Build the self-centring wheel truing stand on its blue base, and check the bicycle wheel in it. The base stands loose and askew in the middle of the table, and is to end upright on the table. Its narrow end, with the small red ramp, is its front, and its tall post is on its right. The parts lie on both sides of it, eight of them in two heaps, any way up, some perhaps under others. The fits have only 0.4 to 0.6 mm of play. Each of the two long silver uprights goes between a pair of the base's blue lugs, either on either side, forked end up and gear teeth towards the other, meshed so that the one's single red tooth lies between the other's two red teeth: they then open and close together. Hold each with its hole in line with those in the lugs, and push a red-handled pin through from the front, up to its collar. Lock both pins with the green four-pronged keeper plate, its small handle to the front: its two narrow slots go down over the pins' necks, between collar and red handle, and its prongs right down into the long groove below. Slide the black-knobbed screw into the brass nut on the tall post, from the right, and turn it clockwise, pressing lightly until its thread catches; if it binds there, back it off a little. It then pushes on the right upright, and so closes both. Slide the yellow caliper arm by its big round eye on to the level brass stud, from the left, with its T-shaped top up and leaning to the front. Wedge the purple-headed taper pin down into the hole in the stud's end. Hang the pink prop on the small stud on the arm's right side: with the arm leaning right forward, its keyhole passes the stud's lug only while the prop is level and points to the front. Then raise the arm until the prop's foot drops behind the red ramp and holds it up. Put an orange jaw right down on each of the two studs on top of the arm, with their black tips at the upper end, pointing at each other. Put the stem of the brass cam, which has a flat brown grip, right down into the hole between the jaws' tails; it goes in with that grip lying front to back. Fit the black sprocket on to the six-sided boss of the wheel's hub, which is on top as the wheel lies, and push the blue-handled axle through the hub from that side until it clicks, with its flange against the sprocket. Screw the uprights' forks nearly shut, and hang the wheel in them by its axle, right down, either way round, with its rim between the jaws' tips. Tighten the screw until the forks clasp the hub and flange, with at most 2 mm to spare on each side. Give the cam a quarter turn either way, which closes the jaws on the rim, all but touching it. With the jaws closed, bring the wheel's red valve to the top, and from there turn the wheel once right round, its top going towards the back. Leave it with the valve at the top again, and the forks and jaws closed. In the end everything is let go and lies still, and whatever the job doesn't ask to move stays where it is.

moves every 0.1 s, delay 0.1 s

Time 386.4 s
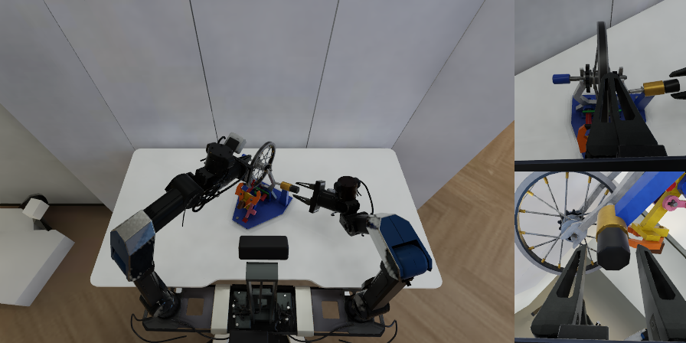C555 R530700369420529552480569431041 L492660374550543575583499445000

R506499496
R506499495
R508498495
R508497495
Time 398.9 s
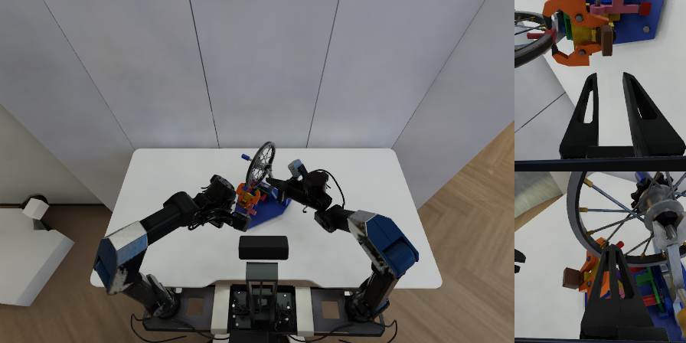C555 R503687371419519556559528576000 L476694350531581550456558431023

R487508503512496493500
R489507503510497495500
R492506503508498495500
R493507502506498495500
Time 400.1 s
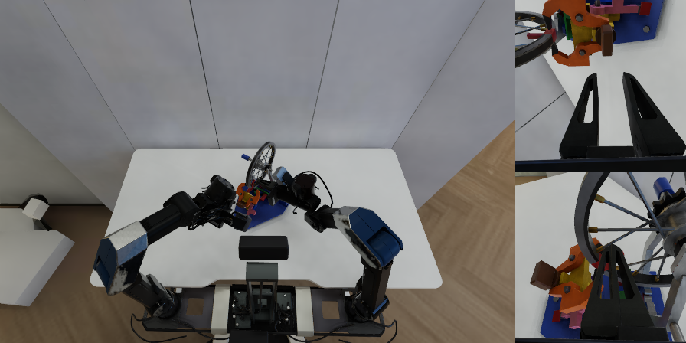C555 R497691373418518554555500583000 L476694350531581550456558431023

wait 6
R494501503
R489502507
R485505508
R485506509
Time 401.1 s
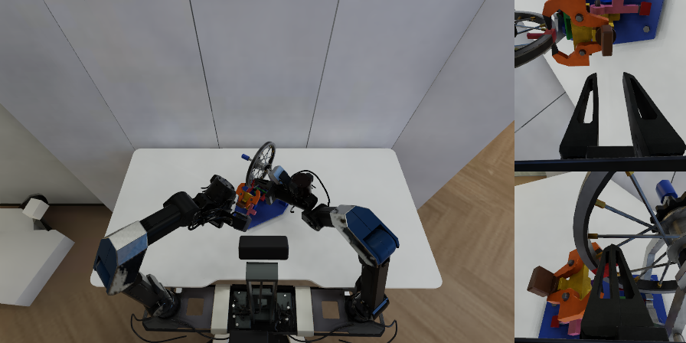C555 R493692375418518554555499583000 L476694350531581550456558431023

R491496505
R497485502
R502474503
R504467506
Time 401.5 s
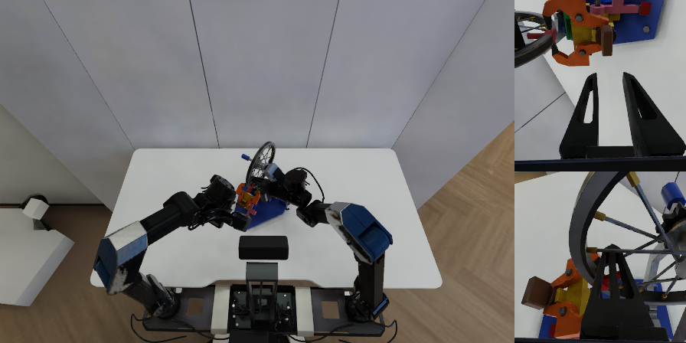C555 R491690376418520554555500583000 L476694350531581550456558431023

R508467511
R511469515
R514475519
R515479521
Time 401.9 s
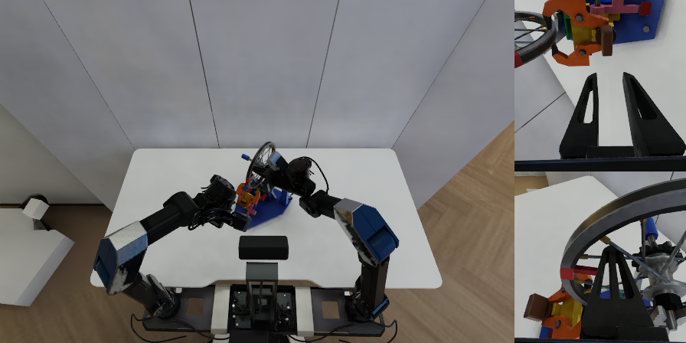C555 R494680381418519554555500584000 L476694350531581550456558431023

R511488515
R510494515
R510497514
R509498513
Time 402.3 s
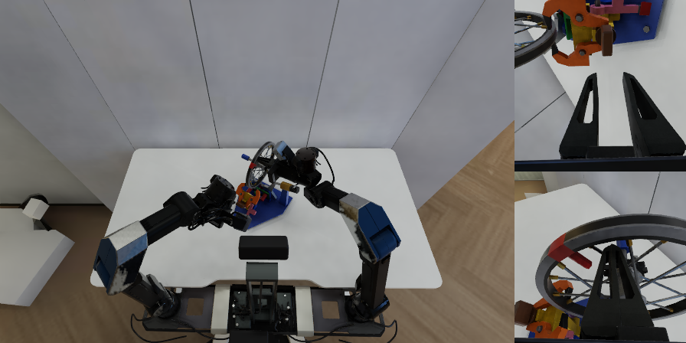C555 R497676386418518554555500584000 L476694350531581550456558431023

R508499512
R507500510
R507501509
R506501508
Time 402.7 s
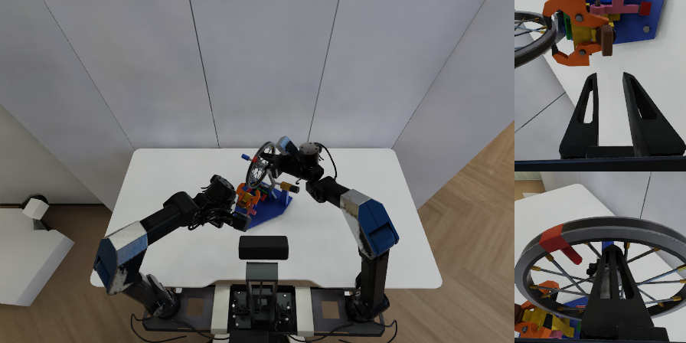C555 R500676390418518554555500583000 L476694350531581550456558431023

R506501508
R505501507
R505501506
R504501506
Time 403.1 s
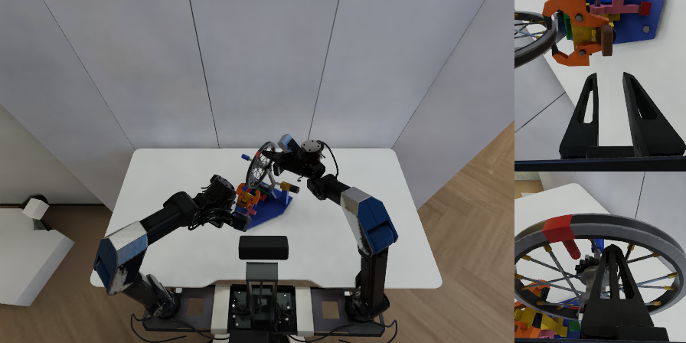C555 R501677392418518554555500583000 L476694350531581550456558431023

R503501504
R503501503
R502500501
hold
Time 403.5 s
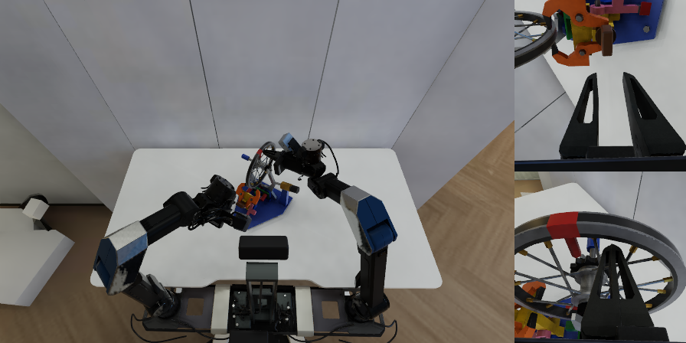C555 R502677393418518554555500583000 L476694350531581550456558431023

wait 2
R502499501
R502499502
R504503507
R507507511
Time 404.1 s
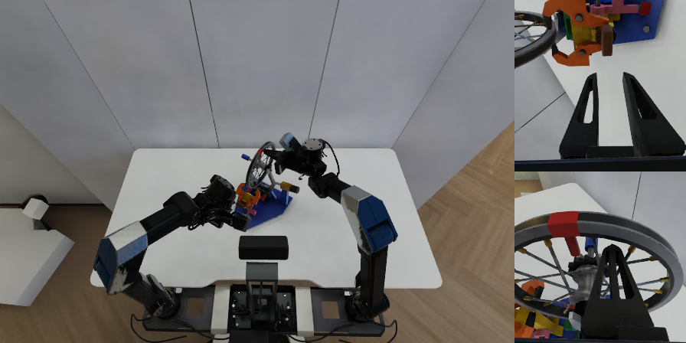C555 R503677393418518554555500584000 L476694350531581550456558431023

R509515515
R510518515
R509522513
R508524511
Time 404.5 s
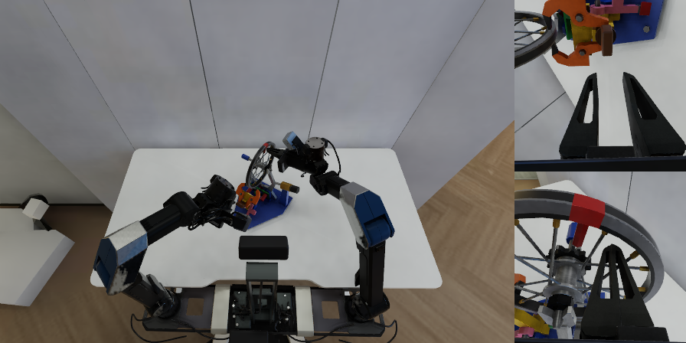C555 R506682399418517554555499583000 L476694350531581550456558431023

R504518507
R502516504
R501514502
R501512501
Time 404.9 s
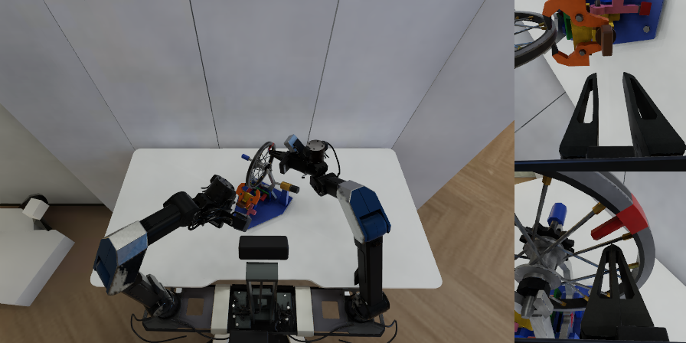C555 R507688401418518555555499583000 L476694350531581550456558431023

R501513500
R500510499
R500509499
R499509499
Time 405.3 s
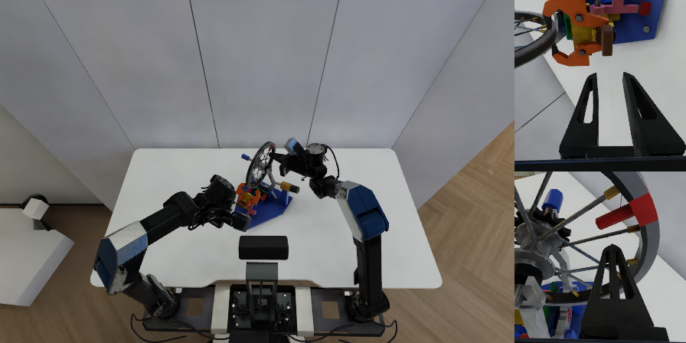C555 R508692401418518555555499583000 L476694350531581550456558431023

R498509499
R498508498
R498507498
R498507498
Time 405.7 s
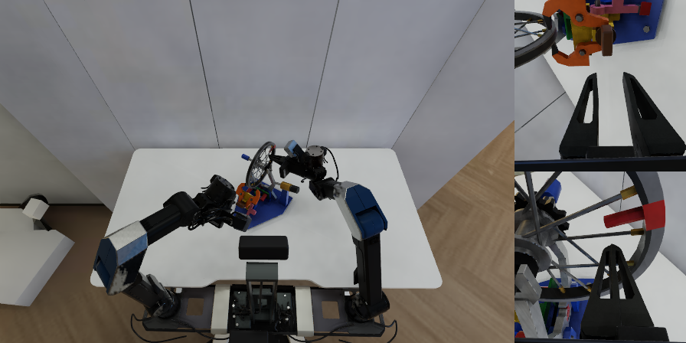C555 R508694401418518555555500583000 L476694350531581550456558431023

R498505498
R498503498
R499501499
hold
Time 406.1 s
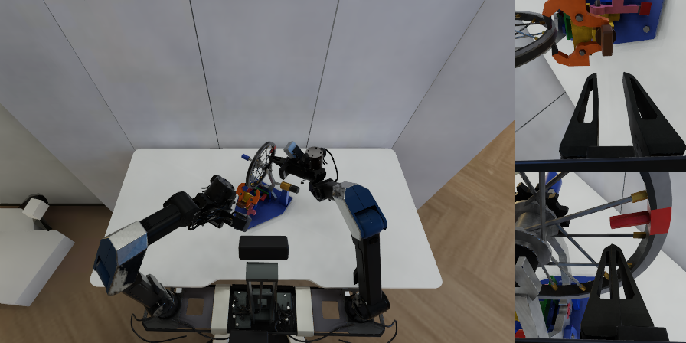C555 R507695400418518554555500583000 L476694350531581550456558431023

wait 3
R503497498
R508494497
R515491490501499501500
R520488484
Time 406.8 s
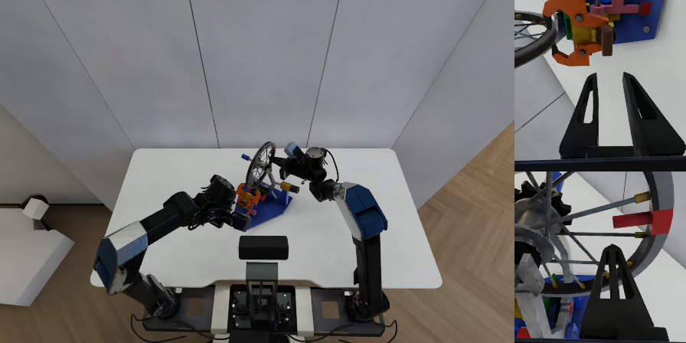C555 R509695399417518553554500584000 L476694350531581550456558431023

R521489475
R518489468
R513491472
R505493471
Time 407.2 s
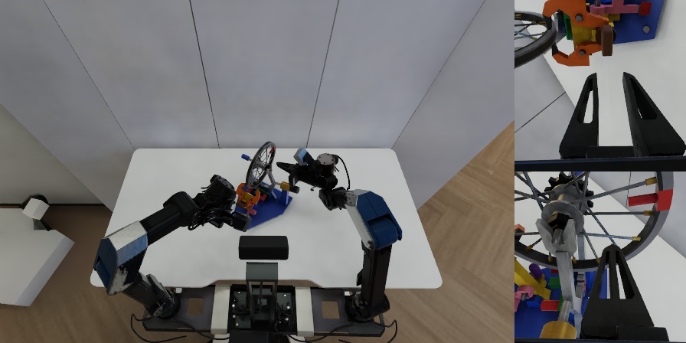C555 R515692388417517554554500584000 L476694350531581550456558431023

R498495467
R495496469
R484496473
R477498479
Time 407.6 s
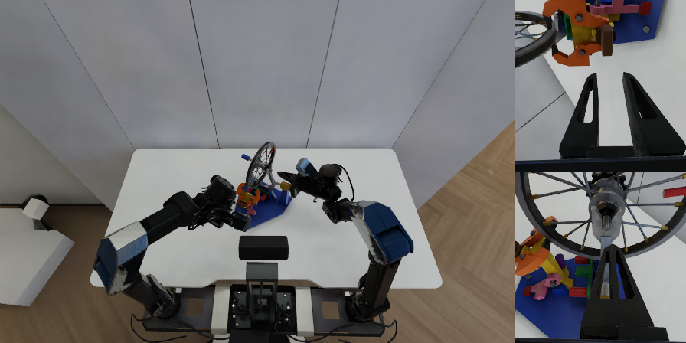C555 R514691379418517555555499583000 L476694350531581550456558431023

R474500480
R477500487
R480500493
R482500497
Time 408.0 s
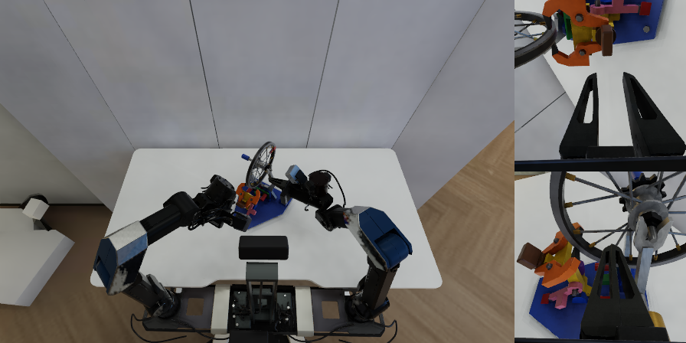C555 R505691373418517554555499584000 L476694350531581550456558431023

R485501499
R488500499
R490500499
R491500500
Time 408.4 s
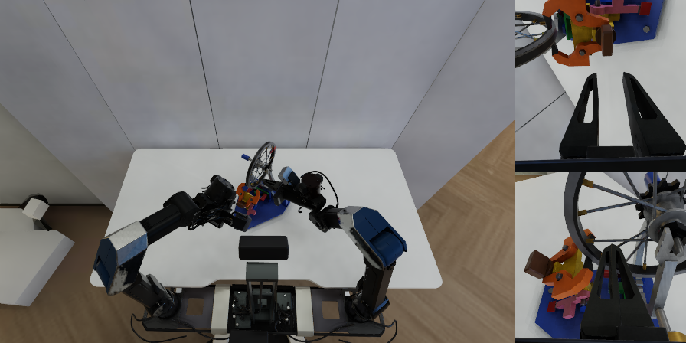C555 R500692373417518554554499584000 L476694350531581550456558431023

R492500500
R492500500
R493499499
R495499500
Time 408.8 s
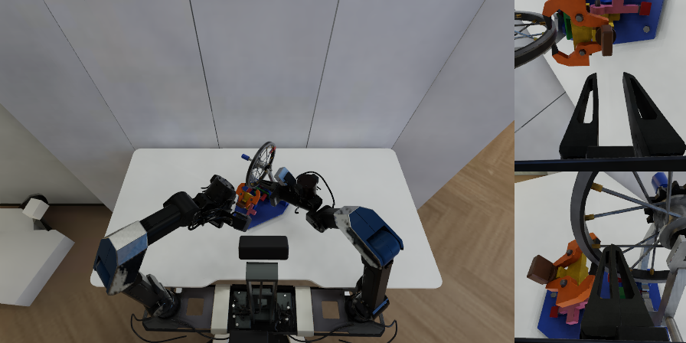C555 R498692372417518554554499584000 L476694350531581550456558431023

R498499500
hold
hold
R494500504
R488501507
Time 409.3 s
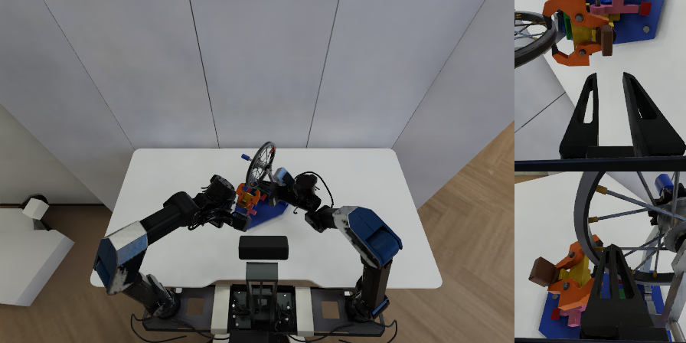C555 R497692373417517554554499584000 L476694350531581550456558431023

R483502509499501500500
R482503509
R489493506
R497483503
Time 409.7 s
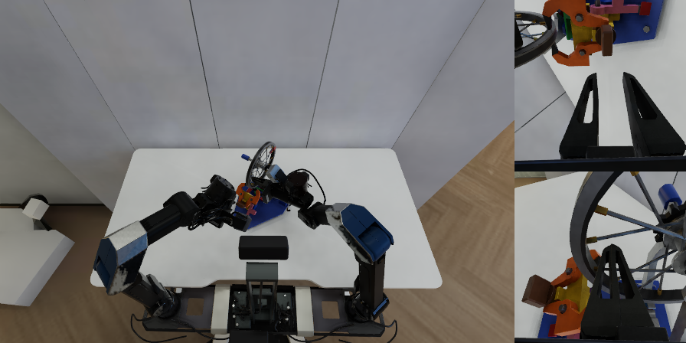C555 R491693376418518554555500583000 L476694350531581550456558431023

R503473505
R506466507
R510466513
R512469517
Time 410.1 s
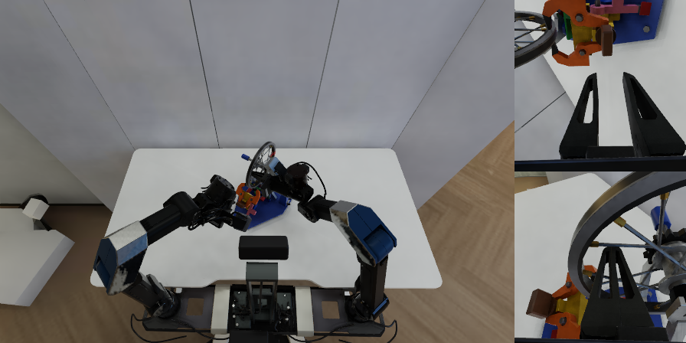C555 R492685378418519554555501584000 L476694350531581550456558431023

R516476523
R518482526
R519492529
R519500530
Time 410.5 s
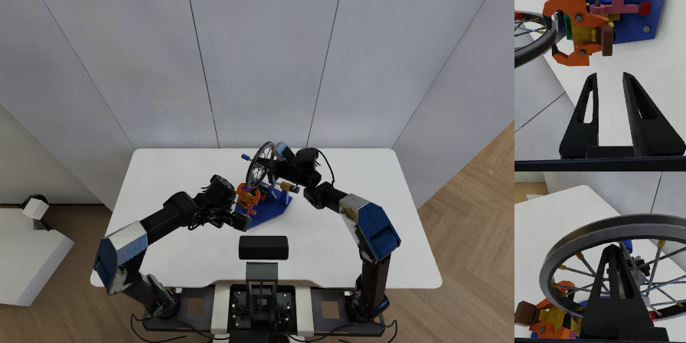C555 R498676387417517554555500584000 L476694350531581550456558431023

R519509530
R519513528
R516520524
R513524520
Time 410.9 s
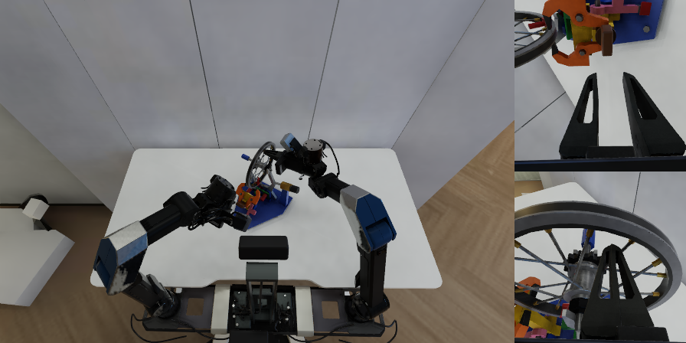C555 R504680396418517554555500584000 L476694350531581550456558431023

R508517512
R506519508
R505517505
R504515504
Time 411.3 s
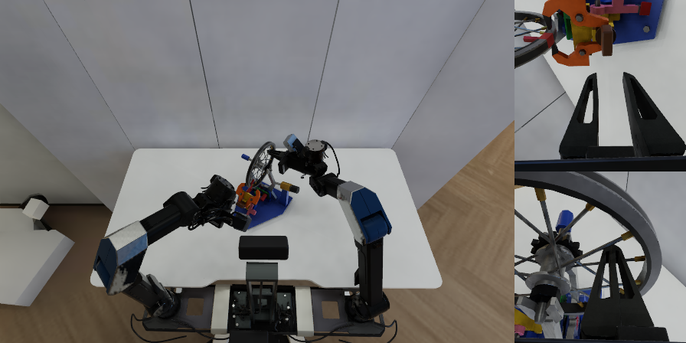C555 R506686400418517554555500583000 L476694350531581550456558431023

R503517503
R502513501
R502513501
R501511500
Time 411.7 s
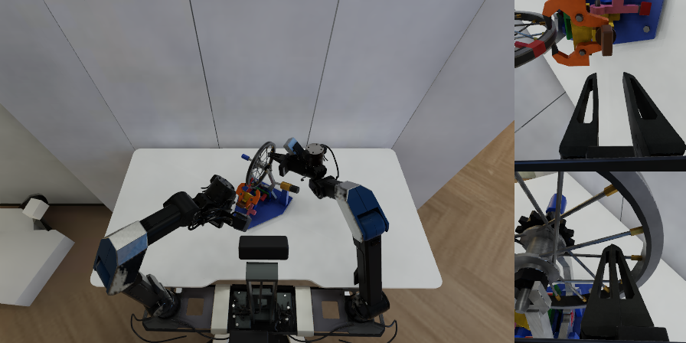C555 R507691400418517555555500583000 L476694350531581550456558431023

R500510500
R499508499
R499508499
R499508498
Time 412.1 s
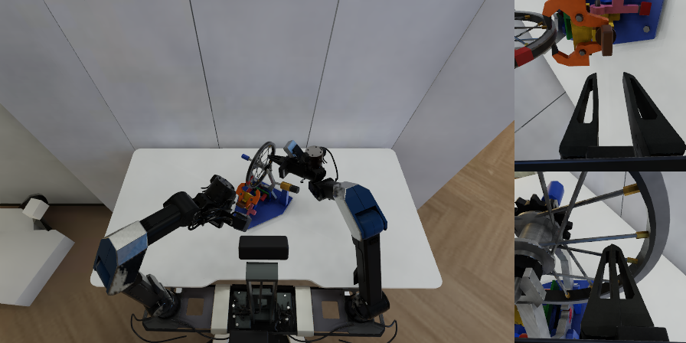C555 R507694400418517555555500583000 L476694350531581550456558431023

R499506498
R500504499
hold
hold
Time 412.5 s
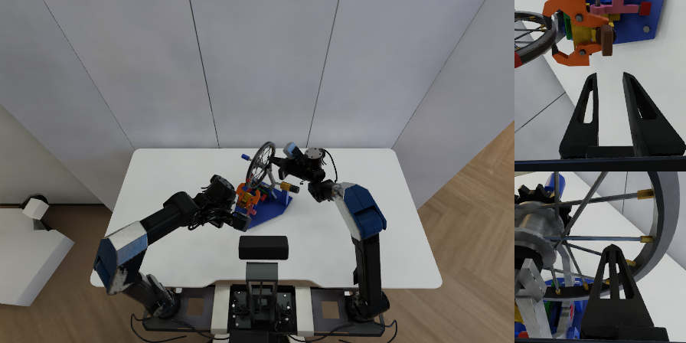C555 R507695400418517554555500583000 L476694350531581550456558431023

hold
R504498500
R508495499
R513491495
R517488491
R517481485
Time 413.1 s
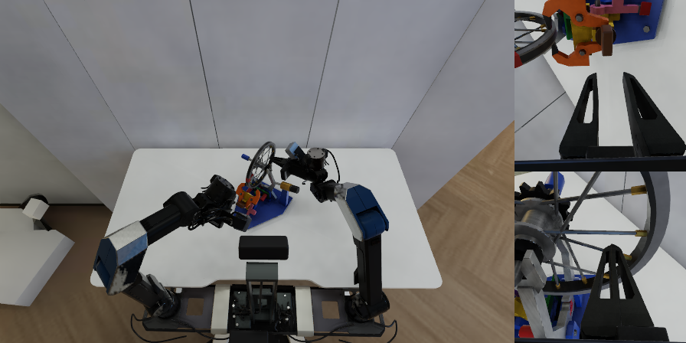C555 R510694398418518554555500583000 L476694350530581550456558431023

R516477480
R507468478
R498462478
R485461483
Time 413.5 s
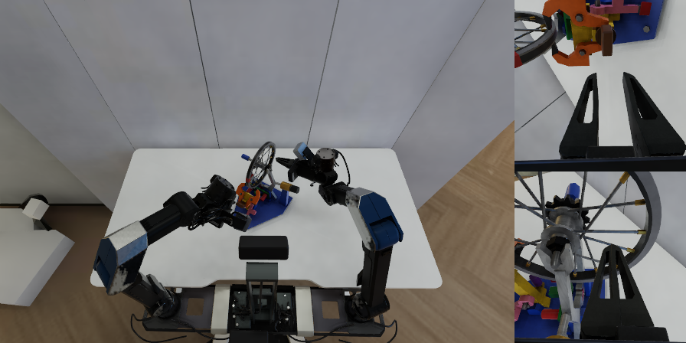C555 R513685391418519555556501583000 L476694350531581550456558431023

R474460487
R480474493
R491488496
R500497499
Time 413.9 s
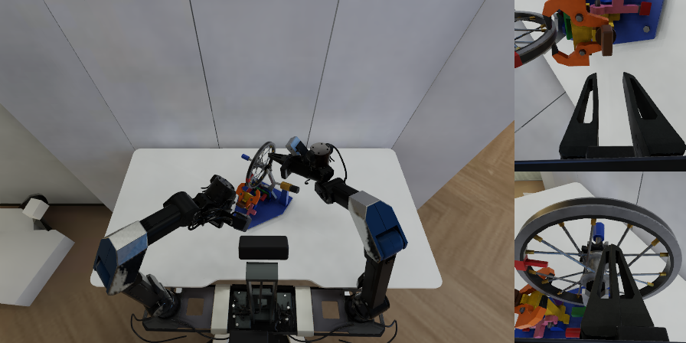C555 R506675388418517554555499584000 L476694350531581550456558431023

hold
R501498500
R501498500
hold
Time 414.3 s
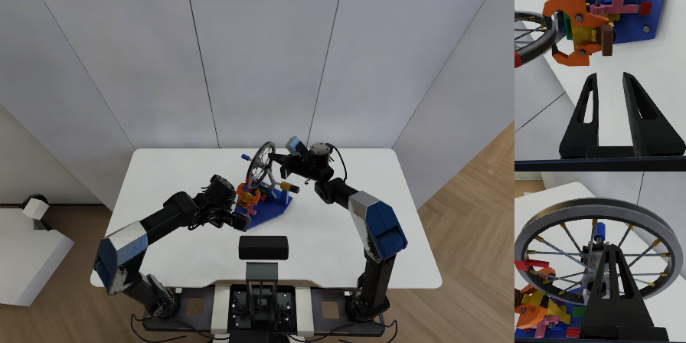C555 R506676388418518554555500584000 L476694350530581550456558431023

R501498500
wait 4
R495501504
R489502507
R485504510
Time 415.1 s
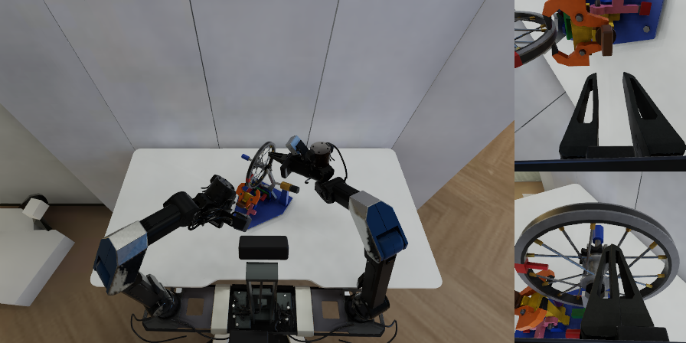C555 R506674389418516555556499583000 L476694350530581550456558431023

R483508509
R493509512
R502509514
R509514516
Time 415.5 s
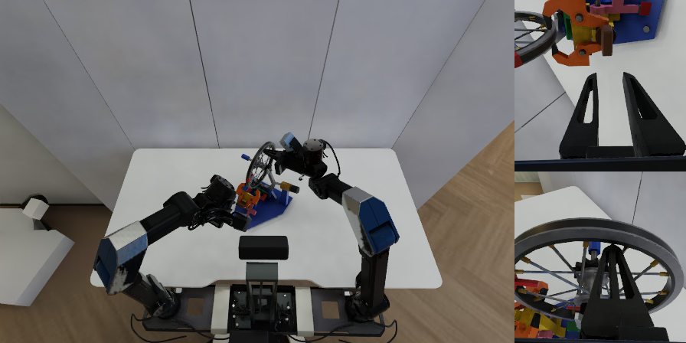C555 R503675393418517555555500583000 L476694350530581550456558431023

R511518518
R510524517
R509526515
R505520509
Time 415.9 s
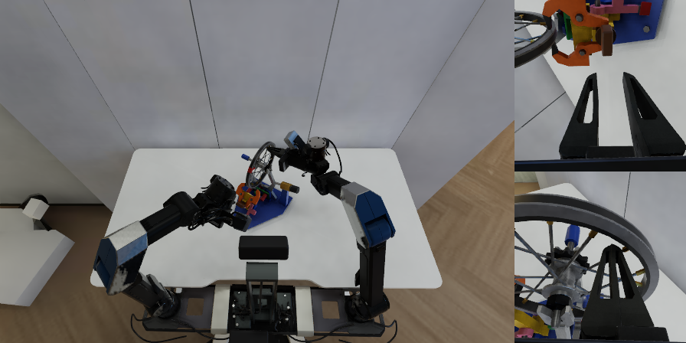C555 R507682399418517555555500583000 L476694350530581550456558431023

R503519505
R501517503
R501515503
R501517502
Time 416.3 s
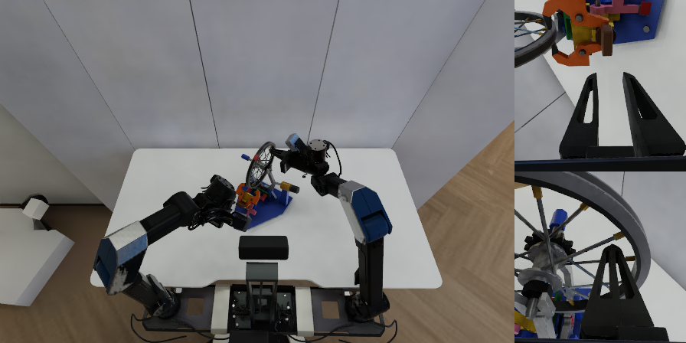C555 R508687401418517555556500583000 L476694350530581550456558431023

R500514501
R500513501
R499513500
R499512499
